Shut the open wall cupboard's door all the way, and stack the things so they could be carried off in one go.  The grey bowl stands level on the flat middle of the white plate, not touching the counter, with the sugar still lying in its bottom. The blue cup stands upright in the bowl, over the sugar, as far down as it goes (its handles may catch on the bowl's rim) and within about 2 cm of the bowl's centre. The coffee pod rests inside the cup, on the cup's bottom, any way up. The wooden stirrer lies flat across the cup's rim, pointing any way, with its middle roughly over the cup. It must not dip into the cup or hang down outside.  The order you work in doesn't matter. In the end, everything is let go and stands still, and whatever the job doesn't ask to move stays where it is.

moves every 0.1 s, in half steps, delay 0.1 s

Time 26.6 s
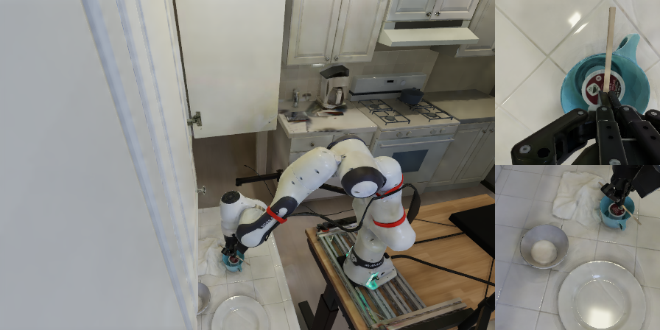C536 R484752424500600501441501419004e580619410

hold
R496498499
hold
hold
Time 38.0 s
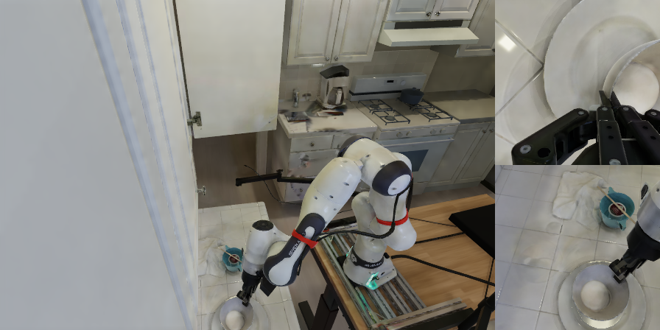C536 R497753371483595473446468422004e590614405

R514500492
R511498493
R507496496
R505494497
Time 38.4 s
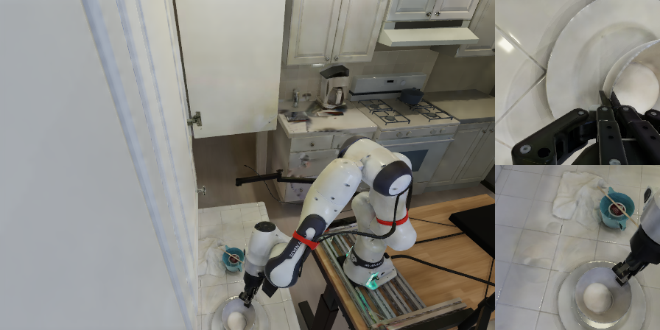C536 R499754371482595473446468422003e590614404

R503494497
R503492497
R503492497
R503492497
R503492497
R503492497
R503494497
R505494497
R504494499
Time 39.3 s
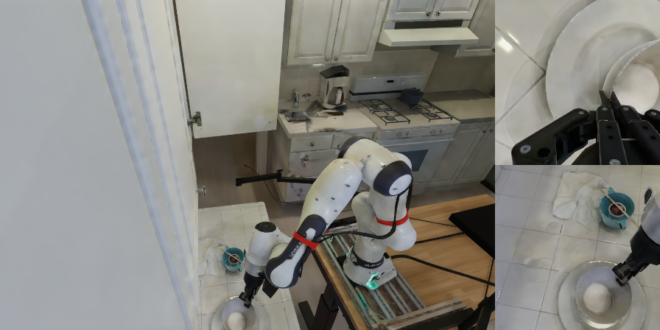C536 R499754370482595473446468422003e590614404

R504494499
R502494501
R502494501
R505502503
R505508505
R505514505
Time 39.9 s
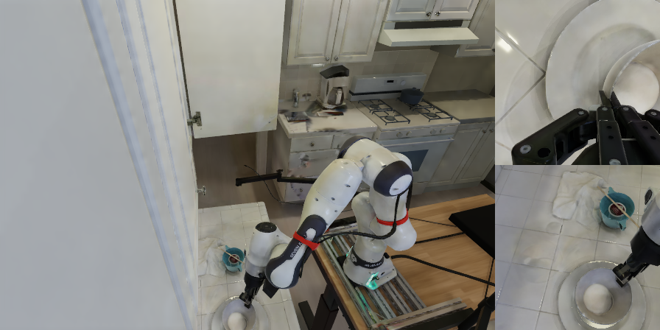C536 R499754371482595473446468423003e590614404

R503516505
R501520502
R501522502
R499522502
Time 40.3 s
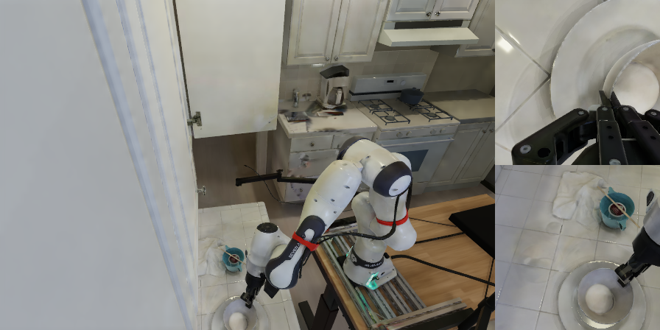C536 R500756371482595473446467422003e590614404

R496516501
R494510502
R494506502
R492502500
